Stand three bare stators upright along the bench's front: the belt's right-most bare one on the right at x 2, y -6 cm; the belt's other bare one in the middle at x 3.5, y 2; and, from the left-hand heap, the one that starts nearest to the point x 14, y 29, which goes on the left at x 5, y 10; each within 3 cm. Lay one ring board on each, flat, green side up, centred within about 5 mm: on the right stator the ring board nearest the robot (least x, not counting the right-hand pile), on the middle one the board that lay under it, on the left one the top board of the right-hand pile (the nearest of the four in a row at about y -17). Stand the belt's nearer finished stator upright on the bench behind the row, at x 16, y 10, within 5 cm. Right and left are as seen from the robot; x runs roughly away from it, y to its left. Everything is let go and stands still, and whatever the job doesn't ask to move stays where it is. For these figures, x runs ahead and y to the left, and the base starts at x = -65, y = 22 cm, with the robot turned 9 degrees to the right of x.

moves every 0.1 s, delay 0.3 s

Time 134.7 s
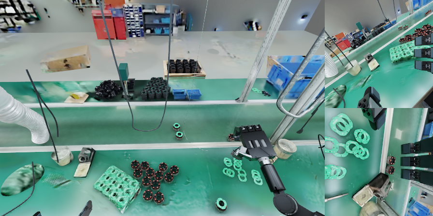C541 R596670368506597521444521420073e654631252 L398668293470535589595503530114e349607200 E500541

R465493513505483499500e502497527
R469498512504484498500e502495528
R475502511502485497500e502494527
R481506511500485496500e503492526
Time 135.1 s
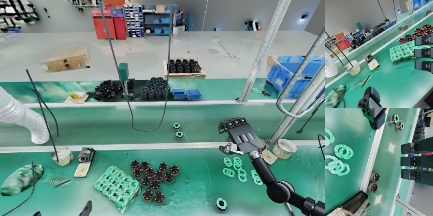C541 R579666374497595531464528411073e654631263 L398668293470535589595503530114e349607200 E500541

R489510512499487494500e503491526
R496513513498489493500e503490525
R503516515497490493500e504489524
R511517517496493492500e504488522
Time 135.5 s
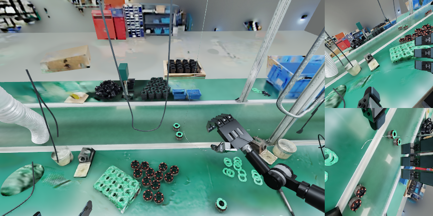C541 R569667378493595531486529405073e655628274 L398668293470535589595503530114e349607200 E500541

R518516520495495492500e504487521
R526517521494497492500e505487519
R533515523494499491500e505487517
R535512523494501492500e505487515
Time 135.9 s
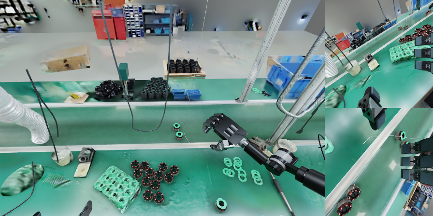C541 R570675384498597523502523403073e657624284 L398668293470535589595503530114e349607200 E500541

R540511524495503492500e505487514
R540508522495504493500e505488511
R541505521495505494500e505488510
R540503520495505495500e504489508
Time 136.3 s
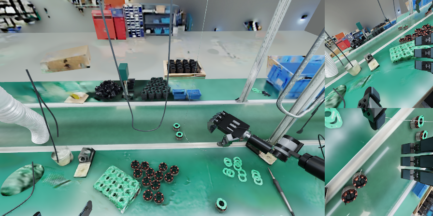C541 R584681393509599513505513401073e659618291 L398668293470535589595503530114e349607200 E500541

R537502517496505496500e504491507
R534501515497505496500e504492505
R529500512497505497500e504492505
R523499510499504497500e504492504
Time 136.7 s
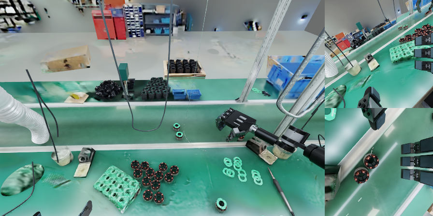C541 R600684401517598504499504400073e661614295 L398668293470535589595503530114e349607200 E500541

R518499507499503498500e503493504
R509498503e504494503
R504499502e504496503
Re504497503
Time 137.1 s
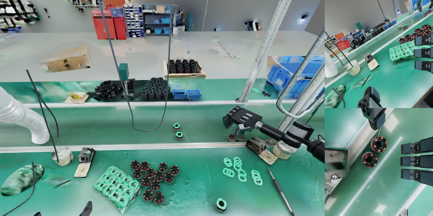C541 R612685406521598499492501400073e661612296 L398668292471535589595503530114e349607200 E500541

Re504497502
Re504497502
Re504497502
R500503500
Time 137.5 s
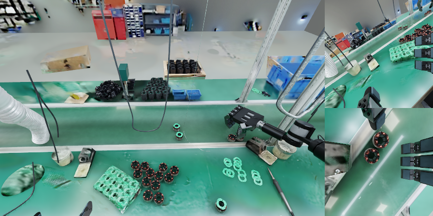C541 R614685406522598498492500400073e661612297 L398668292471535589595503530114e349607200 E500541

R501505500
R500505500
R500505500
R500505500e493509496
R500504500e493510496
R501506499
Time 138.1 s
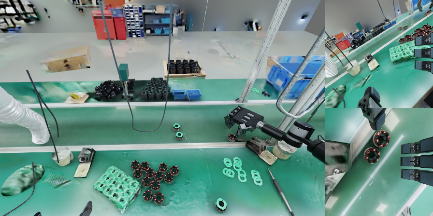C541 R615686407522597499491501400073e660613297 L398668292471535589595503530114e349607200 E500541

R500504500
R500503500
R500503500
R500503500e494507496
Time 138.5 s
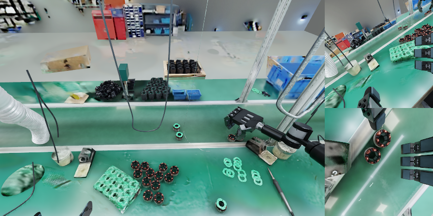C541 R615688407522598499491501400073e658616296 L398668292471535589595503530114e349607200 E500541

R500502500e494508496
R501503499
R500502500
R500503500
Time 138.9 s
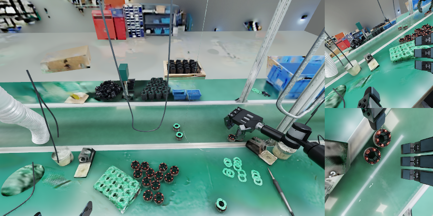C541 R615689407522598499491501400073e657617296 L398668292471535589595503530114e349607200 E500541

R500503500
R500502500
R500502500
R500502500
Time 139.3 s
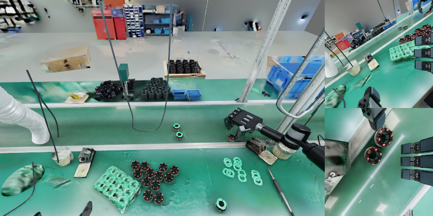C541 R615690407522597499492501400073e655618296 L398668292471535589595503530114e349607200 E500541

hold
hold
hold
hold
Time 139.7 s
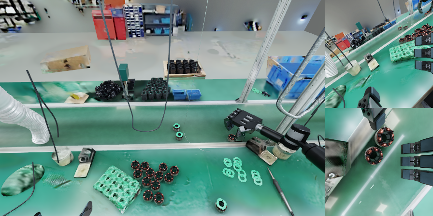C541 R615691407522597499492501400073e655619296 L398668292471535589595503530114e349607200 E500541

R500503499
R500506498
R500505498
R500504499
R500505500
R499506500
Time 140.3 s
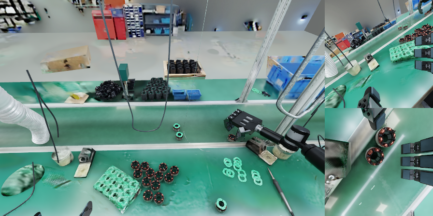C541 R615693406522597499492501400073e654620296 L398668292471535589595503530114e349607200 E500541

R499505500
R499502500
R500502500
R500503500
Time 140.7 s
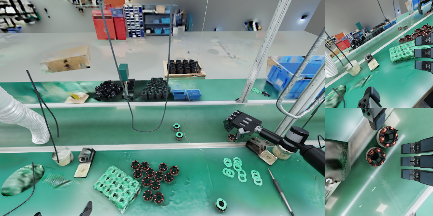C541 R615695406522597499492501400073e652620296 L398668292471535589595503530114e349607200 E500541

R500503500
R500503500
R500502500
R499502500
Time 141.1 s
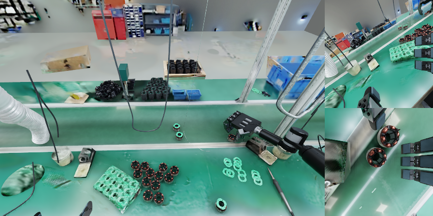C541 R615696406522597499492501400073e651621297 L398668292471535589595503530114e349607200 E500541

R500502500
R500502500
R499502500
R499503500
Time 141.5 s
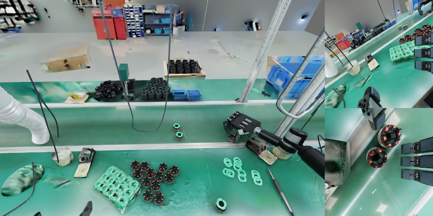C541 R615697407522597499492501400073e650621297 L398668292471535589595503530114e349607200 E500541

R500503500
R500502500
R500502500
R500502500
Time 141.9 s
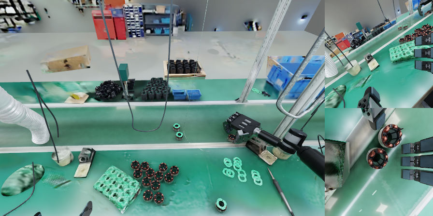C541 R615699406522597499492501400073e649622297 L398668292471535589595503530114e349607200 E500541

hold
hold
hold
hold
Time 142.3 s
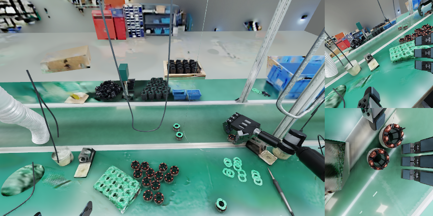C541 R615700406522598499491501400073e648622298 L398668292471535589595503530114e349607200 E500541

hold
R500500500500500500460
R500500500500500500460
hold
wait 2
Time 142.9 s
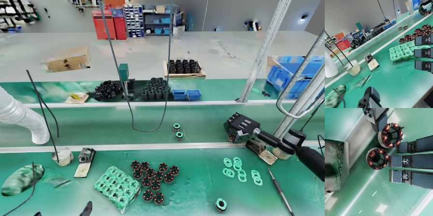C541 R615699407522598499492501400034e648622298 L398668292471535589595503530114e349607200 E500541

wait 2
R500495500
R500489500
R500487500
R501486500
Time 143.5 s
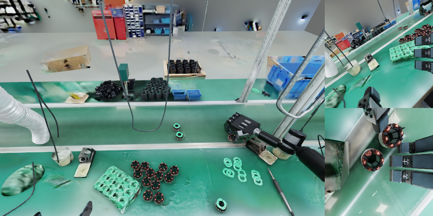C541 R615699407522598499491501400033e649622298 L398668292471535589595503530114e349607200 E500541

R501486500
R502486500
R502488500
R502489500
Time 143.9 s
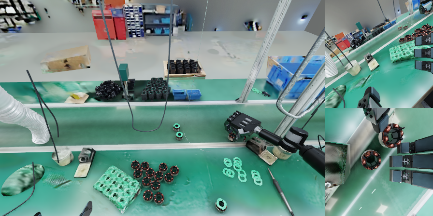C541 R615695406522598498492500400033e653620296 L398668292471535589595503530114e349607200 E500541

R501486501
R501485501
R501485500
R501488500e504498495
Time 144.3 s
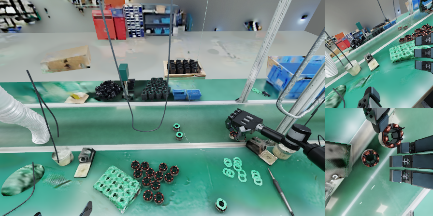C541 R615690406522598498492500400033e657618295 L398668292471535589595503530114e349607200 E500541

R501488501e503499496
R501487501
R501486500
R501485500
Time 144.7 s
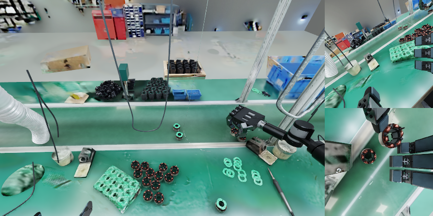C541 R615684406521598498491500400033e660616294 L398668292471535589595503530114e349607200 E500541

R501485501
R502485501
R501487501
R502493501e500501497
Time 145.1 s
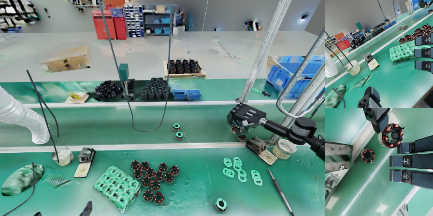C541 R614678406522598498492500400033e662613293 L398668292471535589595503530114e349607200 E500541

R501498500e498504497
hold
hold
hold
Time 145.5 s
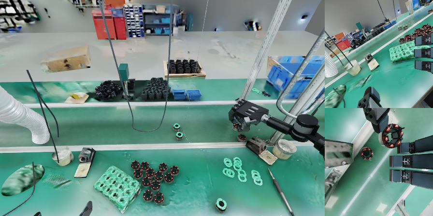C541 R616673406522598498491500400033e664612292 L398668292471535589595503530114e349607200 E500541

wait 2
Re500499500
R498500498e501499499
R495501495501499500500e502499498
R493501493501498500500e503499497
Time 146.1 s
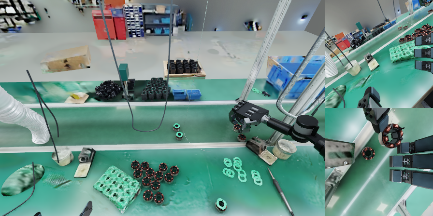C541 R616674406522597498491500400033e664612292 L398668292471535589595503530114e349607200 E500541

R491500491501497501500e503499496
R489500489502496500500e504499495
R487500486501496501500e505498494
R486500484502496502500e506497493
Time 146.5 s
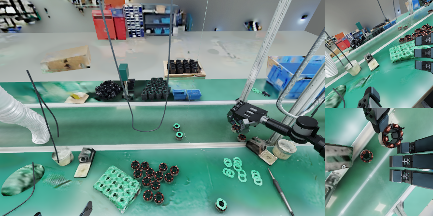C541 R613674404522597500494502400033e665612291 L398668292471535589595503530114e349607200 E500541

R486499483502497502500e507497491
R484498481501497502500e507497491
R485498480502497502500e507497491
R486497479502497502500e508496490
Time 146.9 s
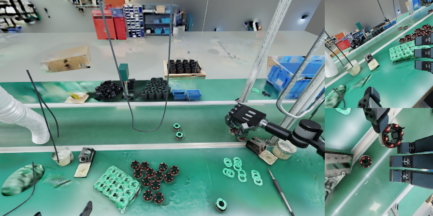C541 R607674398521598505500505400033e667611288 L398668292471535589595503530114e349607200 E500541

R486497479502498502500e508495490
R487497478502498503500e508495490
R488496478501499504500e508495490
R491496479e508494490
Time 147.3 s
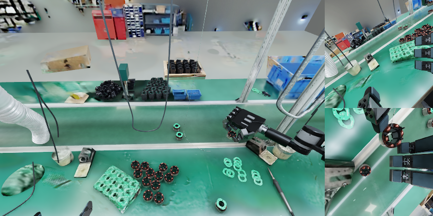C541 R601673390520598510504509401033e670610284 L398668292471535589595503530114e349607200 E500541

R492496479500501502500e508494490
R494496479e508493489
R497497479499502502500e508493490
R499498480499503501500e507493490
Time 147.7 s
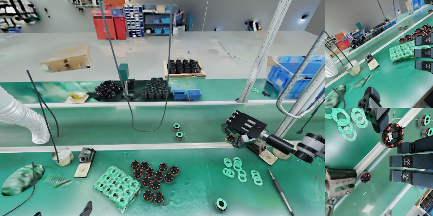C541 R597671381517598513505513401033e673608280 L398668292471535589595503530114e349607200 E500541

R500499480498503501500e507493490
R502500482497503501500e507493491
R504501482497503500500e506492491
R505502483497503500500e506492492
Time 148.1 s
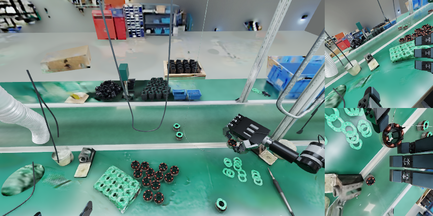C541 R596670373517598513502513401033e676605276 L398668292471535589595503530114e349607200 E500541

R506503484496504500500e506493493
R507503485496504499500e505493493
R506504485496503499500e504494494
R506504486496503499500e504494494
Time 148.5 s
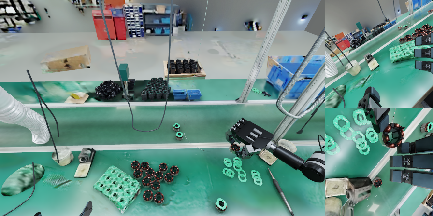C541 R598671366518598508497509400033e679602272 L398668292471535589595503530114e349607200 E500541

R506504488496503499500e503495495
R506504490496502499500e503495496
R505503492497501499500e502496497
R504502494e502497498
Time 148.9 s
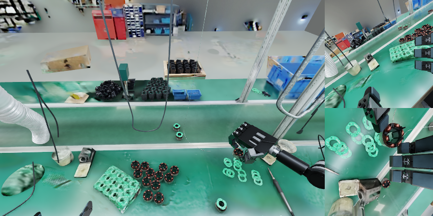C541 R600673360521598502493504400033e681600270 L398668292471535589595503530114e349607200 E500541

R502501496499501499500e501498499
R501501499e500500500
hold
hold
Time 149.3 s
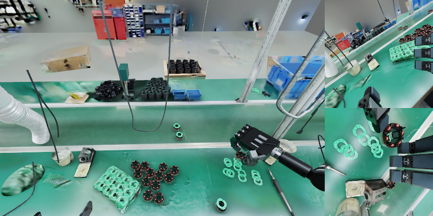C541 R602674357522597499491501400033e682599268 L398668292471535589595503530114e349607200 E500541

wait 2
R498501496e500500499
R492506485501498500500e500501498
R484511471501496500500e499503496
R478514459501496500500e498505493
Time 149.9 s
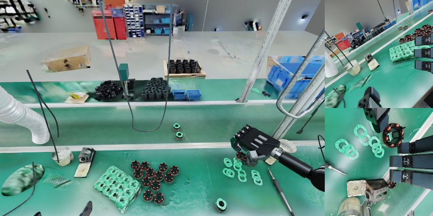C541 R603674357523597498491501400033e682599268 L398668292471535589595503530114e349607200 E500541

R476514449501497501500e498507491
R477512442e498506487
R482509440e498506484
R488506441498501502500e499504481
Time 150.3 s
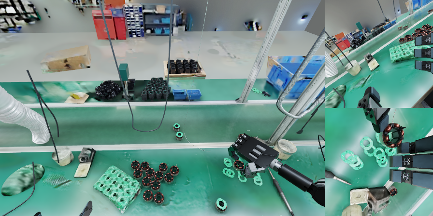C541 R596679344524597502495503400033e681600266 L398668292471535589595503530114e349607200 E500541

R495504445498503501500e500503480
R498501454498504500500e499502482
R501500466498504500500e500501486
R502499480499503500500e500500491
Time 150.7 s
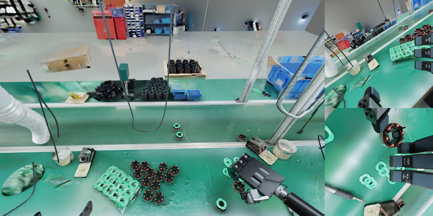C541 R590682320523597501495503400033e681602260 L398668292471535589595503530114e349607200 E500541

R500499492e500500496
hold
hold
hold
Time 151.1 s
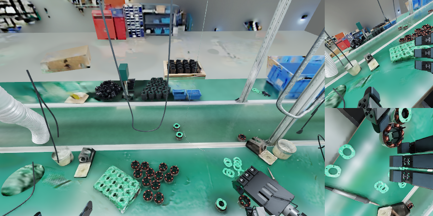C541 R590682307523597498491501400033e680603254 L398668293471535589595503530114e349607200 E500541

hold
R500506500
R501512500
R500513500
R500511500
R499509500e496504486
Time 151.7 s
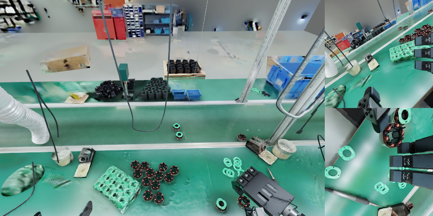C541 R589684307522597498491500400033e680604254 L398668292471535589595503530114e349607200 E500541

R500508500e496504484
R501509498
R500508499
R499507500
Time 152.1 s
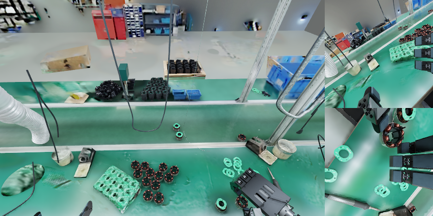C541 R589688308522598499490501400033e678607252 L398668292471535589595503530114e349607200 E500541

R499506500
R500505500e497502492
R500505500e497502491
R500505499
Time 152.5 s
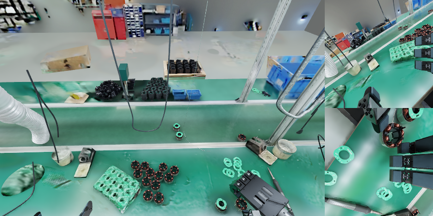C541 R589692307522597498490500400033e677608250 L398668292471535589595503530114e349607200 E500541

R500504499
R500503500
R500503500
R500503500
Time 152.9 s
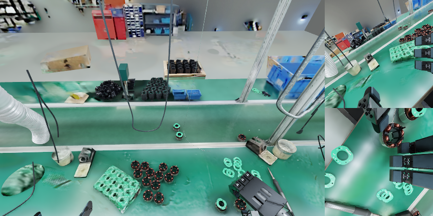C541 R589694307522597499491501400033e676609248 L398668292471535589595503530114e349607200 E500541

R500502500
R500502500
R500502499
R500502500
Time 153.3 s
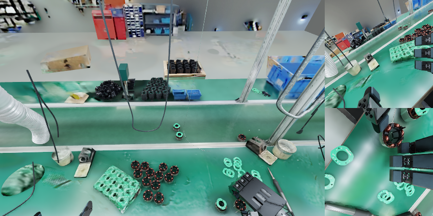C541 R590695307522597498491501400033e676610248 L398668292471535589595503530114e349607200 E500541

R500502500
R500502500
R499503500e498501494
R499503500e498501494
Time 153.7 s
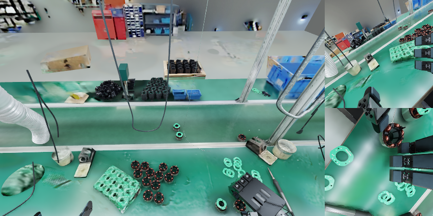C541 R590696307522597498490501400033e675611248 L398668292471535589595503530114e349607200 E500541

R500503499
R500502499
hold
hold
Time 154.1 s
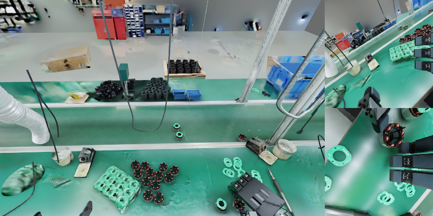C541 R589697308522598499490501400033e674612247 L398668292471535589595503530114e349607200 E500541

hold
hold
R500500499499500500540
R500500499499500500540
R501500500500500500513
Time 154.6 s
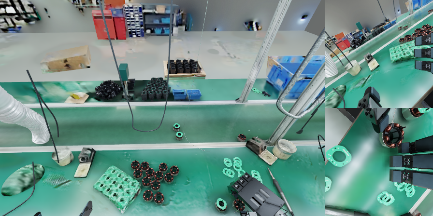C541 R589697308522598499490502400033e674612247 L398668292471535589595503530114e349607200 E500541

hold
hold
hold
R500497500
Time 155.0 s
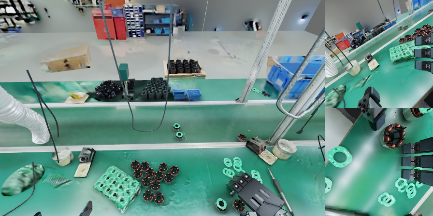C541 R589697308522598498490500400073e674612247 L398668292471535589595503530114e349607200 E500541

R500494500
R500493500
R500493500
R501490500
R501487500
R500486500
R500486500
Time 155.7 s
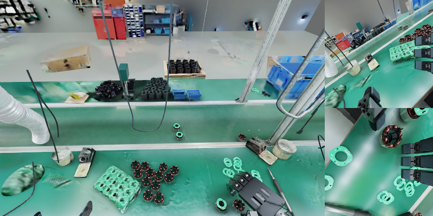C541 R589695308522598498490500400073e675610247 L398668292471535589595503530114e349607200 E500541

R501486500
R501486500
R500486499
R500486499
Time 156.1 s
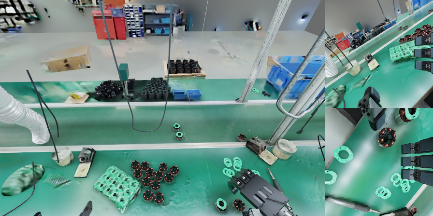C541 R589689308522597498490501400073e677607247 L398668292471535589595503530114e349607200 E500541

R501486500
R501486500
R500492500
hold
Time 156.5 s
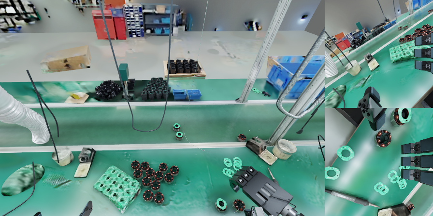C541 R589683308522597498490500400073e679604247 L398668292471535589595503530114e349607200 E500541

hold
hold
R500499503501501500500e499502499
R498496510503505502500e494510494
